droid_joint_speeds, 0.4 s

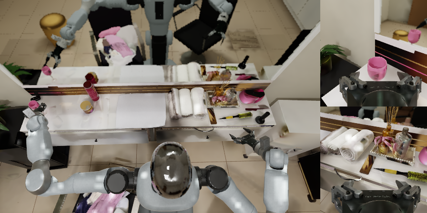R joints -144 47 111 121 54 -32 -48, 299 -468 141, 75 29 -60, 36 -93 0, 102. L joints 140 -6 -95 -67 -99 22 -15, 510 881 140, 67 55 -49, 64 -77 0, 95. Camera -102 38 1234, 48 -2 -88, -3 -100 0

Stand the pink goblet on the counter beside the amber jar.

[0.00, 0.00, 0.00, 0.00, 0.00, 0.00, 0.00, 0.00, 0.05, 0.12, 0.09, 0.17, -0.08, -0.09, 0.08, 0.08]
